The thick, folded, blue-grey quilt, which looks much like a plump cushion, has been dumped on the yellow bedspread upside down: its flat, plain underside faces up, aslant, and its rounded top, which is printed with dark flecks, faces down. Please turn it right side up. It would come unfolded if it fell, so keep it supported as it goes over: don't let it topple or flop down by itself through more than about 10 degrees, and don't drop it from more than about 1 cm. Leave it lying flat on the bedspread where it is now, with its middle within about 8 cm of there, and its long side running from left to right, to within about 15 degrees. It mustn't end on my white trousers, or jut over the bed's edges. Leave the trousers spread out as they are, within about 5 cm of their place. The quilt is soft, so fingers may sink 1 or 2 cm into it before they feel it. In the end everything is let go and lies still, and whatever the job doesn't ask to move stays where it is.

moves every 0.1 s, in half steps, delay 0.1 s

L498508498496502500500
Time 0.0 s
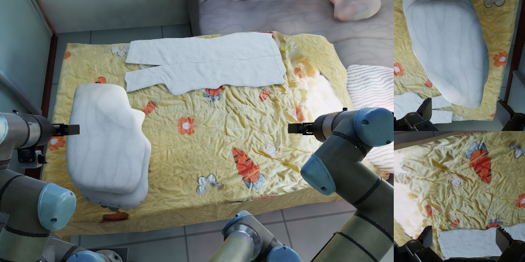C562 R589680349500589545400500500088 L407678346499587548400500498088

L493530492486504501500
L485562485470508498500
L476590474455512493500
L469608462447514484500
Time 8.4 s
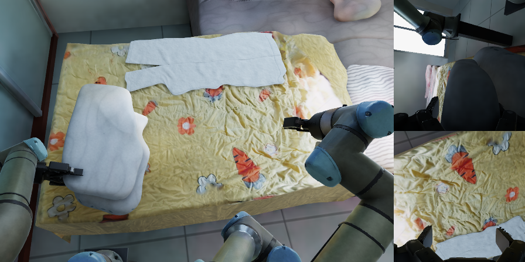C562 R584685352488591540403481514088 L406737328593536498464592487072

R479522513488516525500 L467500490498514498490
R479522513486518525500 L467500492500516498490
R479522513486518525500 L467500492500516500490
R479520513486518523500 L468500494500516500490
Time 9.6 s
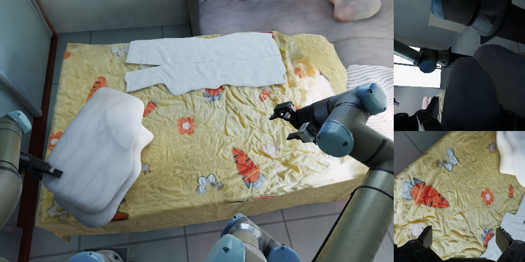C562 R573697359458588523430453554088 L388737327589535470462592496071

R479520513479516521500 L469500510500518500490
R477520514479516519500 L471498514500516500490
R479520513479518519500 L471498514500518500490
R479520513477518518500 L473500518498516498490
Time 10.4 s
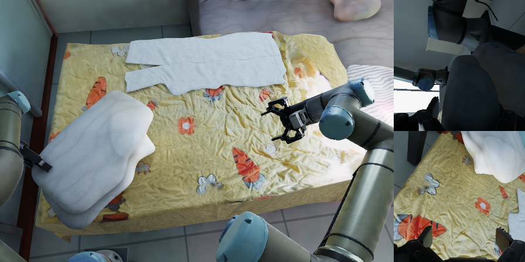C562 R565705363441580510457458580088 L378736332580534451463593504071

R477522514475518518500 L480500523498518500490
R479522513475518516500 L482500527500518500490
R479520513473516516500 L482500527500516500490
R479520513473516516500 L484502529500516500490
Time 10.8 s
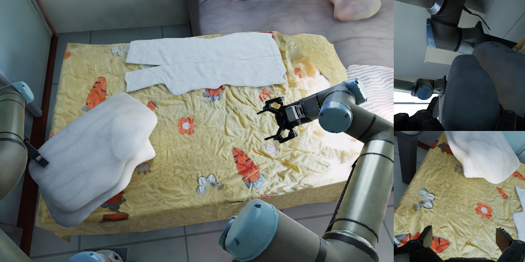C562 R562709366433574505470468590088 L374736336574534442463593508071

R479520513473516516500 L486502529498518500490
R479520513473516514500 L488502531498518500490
R477520512471514514500 L490502531500518500490
R477520514469514514500 L492502533500516500490
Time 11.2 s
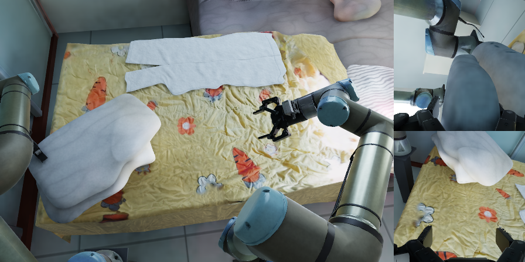C562 R558712368427568499482482597088 L371736341567534434464593511071

R479520513469514512500 L494502532500516498490
R479520513471516512500 L496502532498516498490
R479520513471516512500 L498502532500516500490
R477520514469514512500 L500502534500516500490
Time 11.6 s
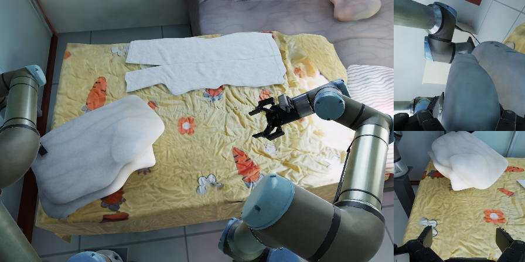C562 R554716370421561494492500600088 L370736347560533428466593515071

R477522512467512512500 L502502534500516500490
R479520511469512510500 L504504534498516500490
R479520511469514510500 L504504532498516500490
R479520513467514510500 L506504532500514500490
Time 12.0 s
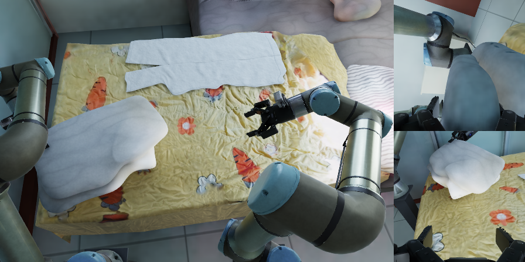C562 R550720372416554489500520598088 L370736353553533422468593518071

R477520514467514510500 L508504532500514500490
R479520513466512508500 L510502531500514500490
R479520513466512508500 L510504533498516500490
R479520513464510508500 L512504531500514500490
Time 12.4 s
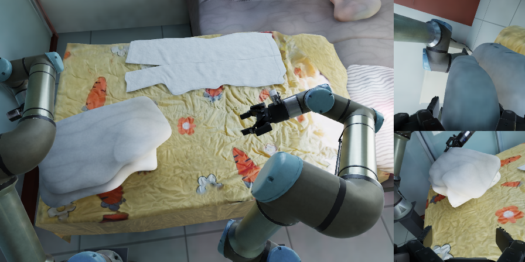C562 R546723375412546486507540591088 L372736359545533417470593520070

R477520514464510508500 L514504531500514500490
R477520514466510508500 L514504531500514500490
R479520511466510506500 L514504529498514498490
R486514507478506505500 L509504519500508500490
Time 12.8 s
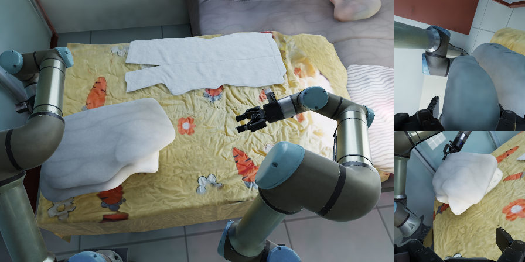C562 R542727377409538483510559580088 L374736364537532413472593523070

R486512507478506504500 L511504517500508500490
R487512509480506503500 L511504517500508500490
R485514509476506504500 L513502519500510500490
R486512507478506504500 L511504517500508500490
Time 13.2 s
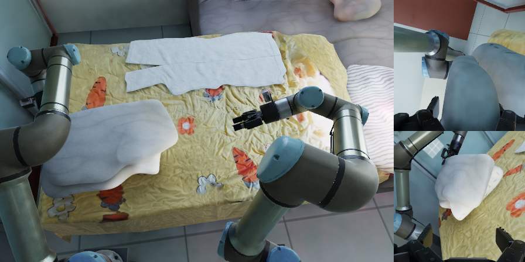C562 R540729378407533482511571570088 L376737367533532411473593524070

R486510507480506503500 L511502515500508500490
R486510507480504503500 L511504515498506500490
R488510507484502503500 L511504513498506500490
R490510507484502503500 L509502511
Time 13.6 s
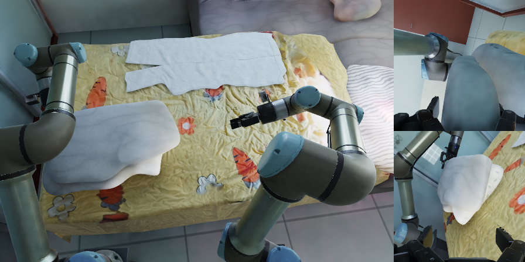C562 R537731379406529481512579560088 L377737370528532410474593525070

R492508505486504503500 L509502509500506500490
R492508505486504503500 L509502509
R492506505488504501500 L509504509500506498490
R492508503488502501500 L507502510
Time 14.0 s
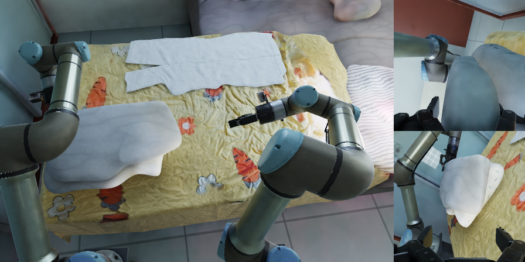C562 R536733380405525481512584553088 L379737371526532409475593525070

R492506505490502501500 L507502508
R494506502492500503500 L506500506500502500490
R494504504492502503500 L506502504
R496504502492502501500 L506502506500504500490
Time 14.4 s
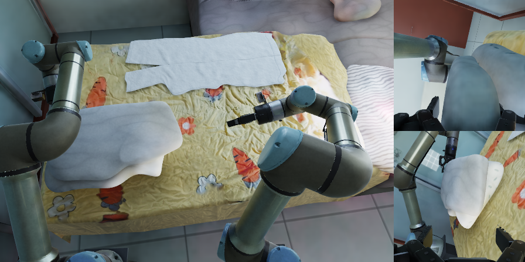C562 R535734381405523480512587548088 L380737373524532408476594526070

R494504502492502501500 L504502506
R494504500494500500500 L506502506
R494504502494500502500 L504500504
R496504504494500500500 L506500506500502500490
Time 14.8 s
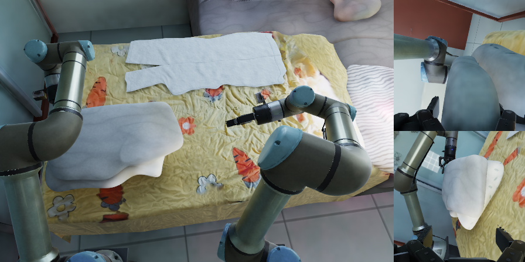C562 R534734381405522480511589544088 L380737373523532408476593526070

R496504502494502500500 L506500506
R494504502494502500500 L506502506500504500490
R494504502494502500500 L504502504
R496504502492500501500 L504502504
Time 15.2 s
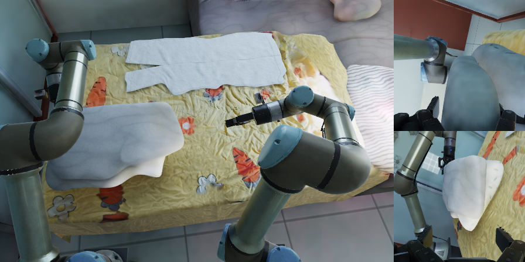C562 R534735381404521480512591540088 L381737374521532408476593527070

R496504502492500501500 L504502504498502500490
R496504502494500502500 L504502504
R496502500 L504502504
hold
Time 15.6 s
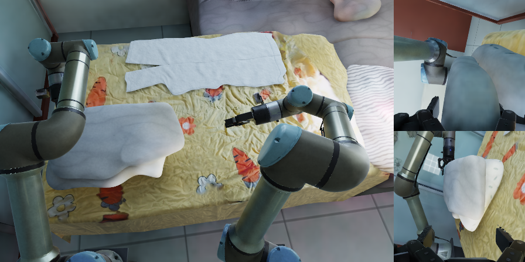C562 R533735382404520479511592537088 L381737375520531407477594527070

hold
hold
hold
R490508503498500502500 L502500500500500500518
R482516503496500506500 L502500500500500500518
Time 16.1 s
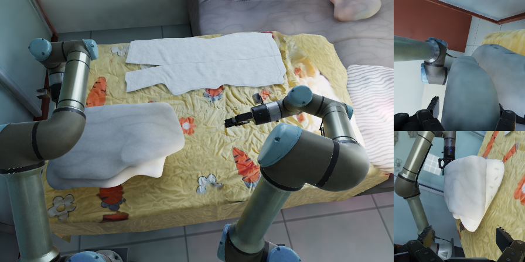C562 R533735382404519479511592536088 L382737375520531407477594527070

R476522504497500508500 L500500500500500500518
R478522504497500510500 L500500500500500500512
R476522504497500508500 L498498500502494498500
R476522504497500508500 L496498500504486496500
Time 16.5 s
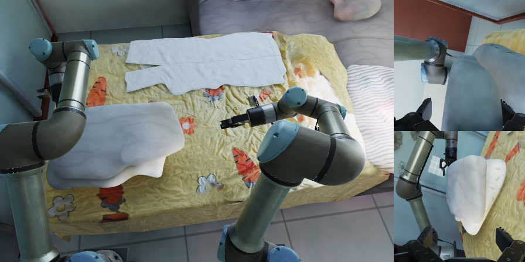C562 R529739382403514479506594534088 L382737375521531407477594526088

R476520504498500506500 L494498500505478492500
R476520504499500508500 L492496501505476492500
R476520504499500508500 L492494501507474491500
R476522504497500508500 L492494501507474491500
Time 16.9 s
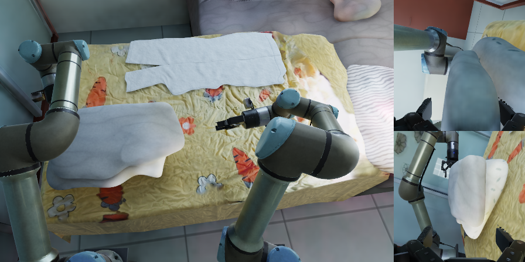C562 R524743383403509479501594533088 L381737375534532412478594526088

R476520504496500506500 L492494501507474489500
R474520504496500506500 L492494501505472490500
R474520502 L492494499505472490500
R474520502498500504500 L492494497507470491500
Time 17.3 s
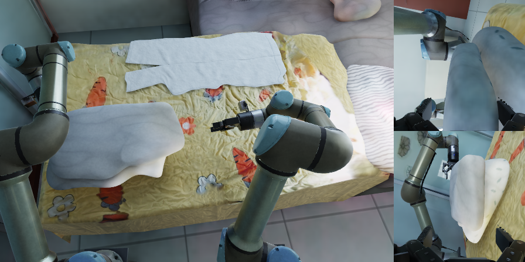C562 R520747383402504479497595531088 L380737375550533420479594526088

R474520502498500504500 L494496496507472491500
R474520502498500506500 L492494497507472491500
R474520502 L494496496505472490500
R474518502498500504500 L492496495507472489500
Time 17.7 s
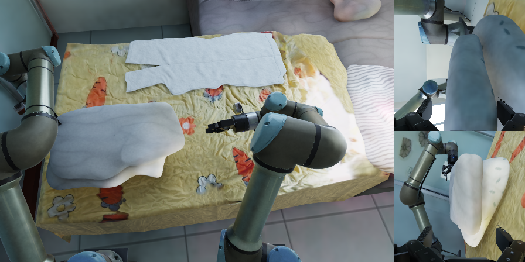C562 R515750384402501479494595530088 L379736375566532432480595526088

R474518502 L494496494507472489500
R474518502498500504500 L494496494507472491500
R482512501 L496496496504482494500
R484510501 L498496496504484496500
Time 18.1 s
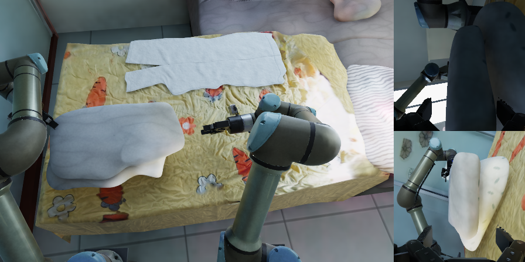C562 R510753384402499479493595529088 L378736374579530446481595526088

R484508501 L498498496504484494500
R482510499 L498498494506480494500
R482510499500500502500 L496498496506482494500
R484510499 L498496496504484496500
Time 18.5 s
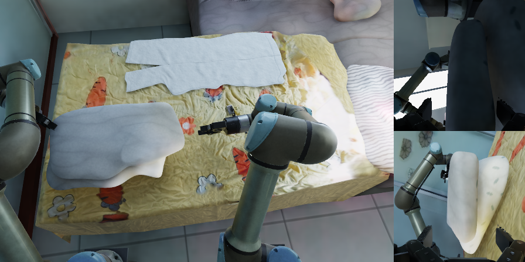C562 R507755384402498479492595529088 L378736373585528455482595526088

R482508499 L498498496504484496500
R488506501 L498496496504488496500
R488504501 L498498496504488496500
R488506501 L498498496502490496500
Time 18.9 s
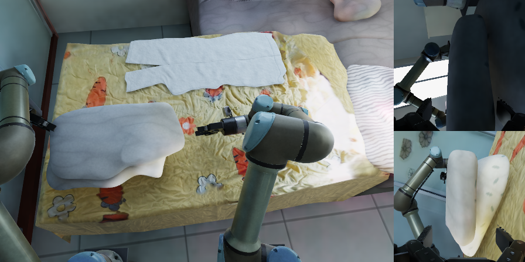C562 R505756384402498479491595529088 L377736373589527464482595526088

R488504499 L498498496502490498500
R490504499 L498498496504492498500
R490504499500500502500 L500498496504492498500
R490504499 L500498498502492498500
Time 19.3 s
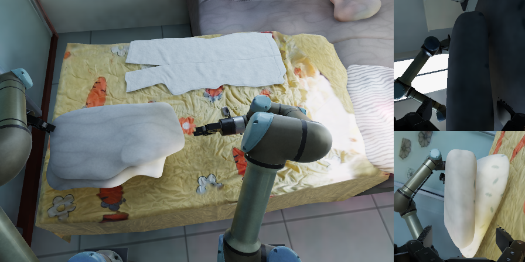C562 R503757384402498479491595529088 L377737372592525470483595526088

R492502499 L498496498502494498500
R494500500 L498496498502494498500
R494500498 L498498496502494498500
R494500498 L500498498502494498500
